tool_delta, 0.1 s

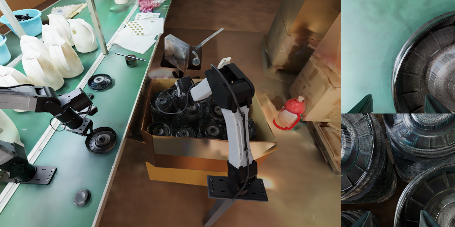R 49 697 677, -22 78 59, 96 5 29, 38. L -364 624 433, 8 98 19, 94 -2 -33, 39. Camera 672, 0 76 65, 100 0 0

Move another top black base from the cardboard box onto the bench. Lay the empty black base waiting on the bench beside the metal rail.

R458504526499493500499 L494496525502497501499
